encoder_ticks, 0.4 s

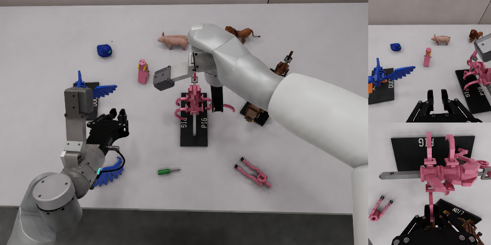R joints 98 4 -120 -56 34 45 70, 531 -93 107, -1 -11 -99, 100 -4 0, 5. L joints -1 34 12 -128 -67 44 43, 484 141 176, 85 -23 -48, -16 -97 17, 15. Camera 156 -5 848, 41 0 -91, -3 -100 -1
3166,2098,683,1408,2436,2555,2840,5,2037,2434,2184,589,1282,2550,2538,15

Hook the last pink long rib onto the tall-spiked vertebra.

3168,2087,683,1419,2437,2557,2845,0,2037,2434,2184,589,1282,2550,2538,15
